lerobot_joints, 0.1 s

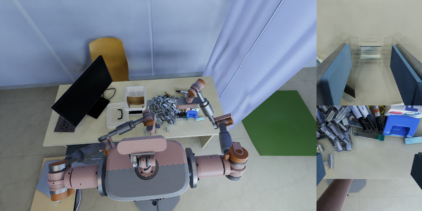R joints 152 -76 -116 -100 44 137 42, 435 -263 234, 18 -2 -98, -1 -100 1, 77. L joints -119 -105 159 -80 -28 95 27, 377 -36 25, -3 -16 -99, -98 20 0, 34. Camera -108 -50 1261, 50 -2 -87, -8 -100 -2
{"right_j1.pos": 151.7, "right_j2.pos": -75.9, "right_j3.pos": -116.2, "right_j4.pos": -100.0, "right_j5.pos": 43.9, "right_j6.pos": 137.5, "right_j7.pos": 42.5, "right_grip.pos": 99, "left_j1.pos": -119.4, "left_j2.pos": -104.7, "left_j3.pos": 159.1, "left_j4.pos": -80.3, "left_j5.pos": -27.6, "left_j6.pos": 95.1, "left_j7.pos": 27.4, "left_grip.pos": 44}

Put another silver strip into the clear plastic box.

{"right_j1.pos": 151.7, "right_j2.pos": -75.9, "right_j3.pos": -116.2, "right_j4.pos": -100.0, "right_j5.pos": 43.9, "right_j6.pos": 137.5, "right_j7.pos": 42.5, "right_grip.pos": 100, "left_j1.pos": -118.8, "left_j2.pos": -104.5, "left_j3.pos": 159.1, "left_j4.pos": -79.7, "left_j5.pos": -27.3, "left_j6.pos": 93.8, "left_j7.pos": 27.8, "left_grip.pos": 44}
